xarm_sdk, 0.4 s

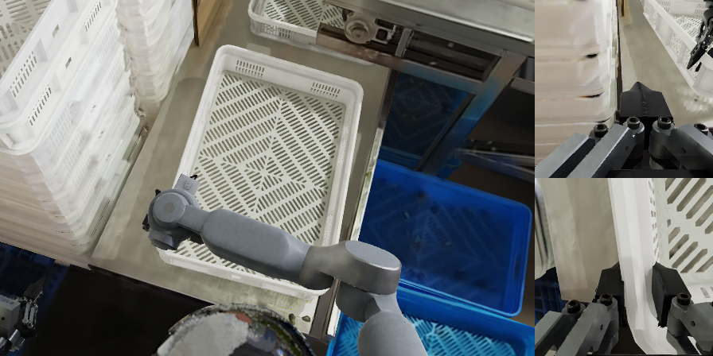R 470 154 95, 24 20 -95, -37 -89 -28, 20. L 334 359 216, 88 -36 -31, -38 -93 0, 0. Camera 1 4 1324, 44 -7 -89, -4 -100 6
right.set_servo_cartesian([470.0, 153.9, 95.5, -163.8, -7.9, -24.6])
right.set_gripper_position(174)
left.set_servo_cartesian([334.5, 359.3, 215.8, 179.9, -71.8, -22.2])
left.set_gripper_position(0)

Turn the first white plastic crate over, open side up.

right.set_servo_cartesian([469.1, 151.7, 68.6, -166.3, -7.8, -24.5])
right.set_gripper_position(3)
left.set_servo_cartesian([334.4, 359.3, 215.6, 179.9, -71.8, -22.3])
